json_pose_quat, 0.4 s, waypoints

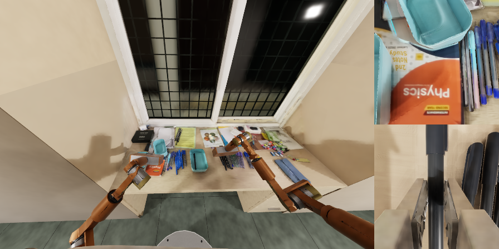R 645 -257 43, 33 5 -94, 16 -99 0, 9. L 554 211 147, 67 -1 -74, -4 -100 -3, 84. Base. Camera 161 -3 737, 78 1 -63, 2 -100 1
{"right": {"position": [0.645, -0.257, 0.043], "rotation": [0.012, -0.982, -0.078, -0.169], "gripper": 0.009}, "left": {"position": [0.554, 0.211, 0.147], "rotation": [0.005, -0.933, 0.021, -0.358], "gripper": 0.084}, "base": [0.000, 0.000, 0.000]}

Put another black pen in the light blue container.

{"right": {"position": [0.643, -0.240, 0.090], "rotation": [0.015, -0.982, -0.078, -0.174], "gripper": 0.003}, "base": [0.000, 0.000, 0.002]}
